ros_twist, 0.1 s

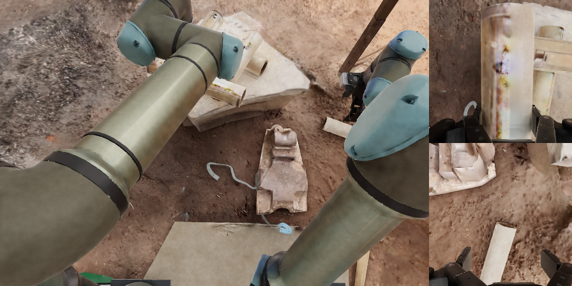R 611 -408 -6, 2 7 -100, 100 -9 1, 87. L 621 113 161, -1 1 -100, 92 -40 -1, 57. Camera 150 3 824, 37 4 -93, 1 -100 -4

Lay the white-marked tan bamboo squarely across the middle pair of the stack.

right_twist: {linear: {x: -0.062, y: -0.206, z: -0.132}, angular: {x: 0.05, y: 0.05, z: -0.58}}
right_gripper: {position: 0.087}
left_twist: {linear: {x: 0.178, y: -0.030, z: 0.015}, angular: {x: 0.02, y: 0.00, z: -0.30}}
left_gripper: {position: 0.017}
